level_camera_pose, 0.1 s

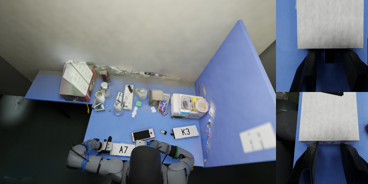R 15 999 121, -66 74 -8, 8 17 98, 29. L -176 1004 131, 50 87 -3, -7 0 -100, 31. Camera 1026, 1 87 50, 100 -2 0
R504750280434574492508517598029 L456751283550587497493500400031

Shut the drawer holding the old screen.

R504750280434574492508517598030 L457751283551586497493500400030
